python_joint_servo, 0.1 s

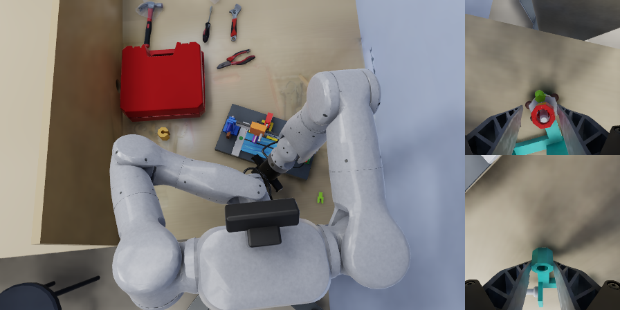R joints 16 -91 -85 -107 -116 28 -3, 226 -50 18, -27 46 -84, -87 -49 1, 20. L joints 26 -72 22 -121 28 33 -74, 150 -22 35, 0 -4 -100, -22 98 -3, 34. Camera 22 50 1057, 30 -3 -95, -10 -99 0
right.servo_j([0.279, -1.583, -1.483, -1.865, -2.021, 0.494, -0.050])
right.gripper.move(0.020)
left.servo_j([0.445, -1.257, 0.388, -2.106, 0.497, 0.568, -1.296])
left.gripper.move(0.034)

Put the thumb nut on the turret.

right.servo_j([0.278, -1.586, -1.482, -1.861, -2.021, 0.490, -0.047])
right.gripper.move(0.000)
left.servo_j([0.442, -1.261, 0.393, -2.107, 0.500, 0.573, -1.301])
left.gripper.move(0.036)
